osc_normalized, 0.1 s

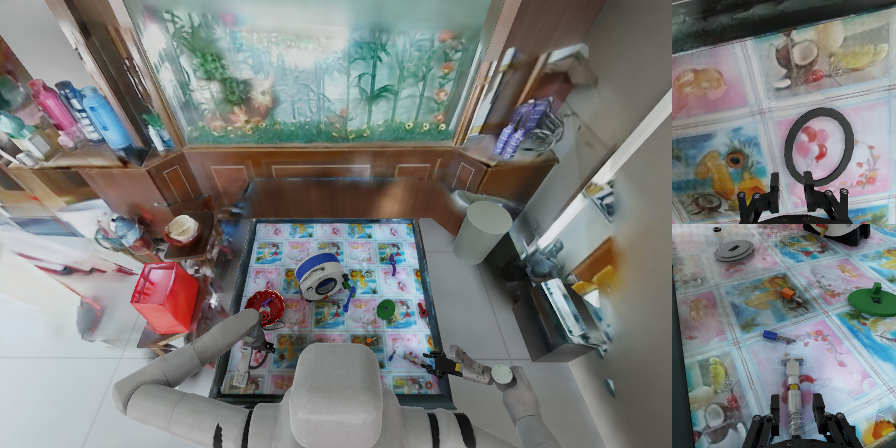R 262 -323 45, 34 80 -50, 93 -38 2, 32. L 285 281 55, 1 0 -100, 15 99 0, 23. Camera -72 14 1237, 64 0 -77, 2 -100 1

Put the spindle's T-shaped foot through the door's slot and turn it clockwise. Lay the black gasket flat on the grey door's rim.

[0.008, 0.017, -0.024, 0.000, 0.000, 0.000, 0.20, 0.003, -0.002, -0.040, 0.001, -0.001, -0.005, 0.52]
